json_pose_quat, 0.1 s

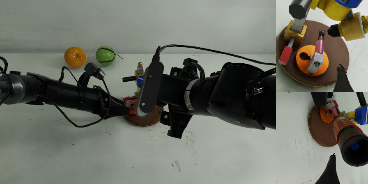R 372 -42 188, 69 25 -68, 73 -23 65, 57. L 452 61 78, 19 -86 -48, -86 -38 34, 42. Camera 18 28 527, 74 -2 -67, -1 -100 1
{"right": {"position": [0.372, -0.042, 0.188], "rotation": [0.144, 0.693, 0.602, 0.371], "gripper": 0.057}, "left": {"position": [0.452, 0.061, 0.078], "rotation": [0.393, 0.764, -0.393, 0.328], "gripper": 0.042}}

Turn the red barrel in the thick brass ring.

{"right": {"position": [0.378, -0.036, 0.182], "rotation": [0.158, 0.699, 0.600, 0.355], "gripper": 0.058}, "left": {"position": [0.453, 0.061, 0.079], "rotation": [0.401, 0.760, -0.390, 0.331]}}
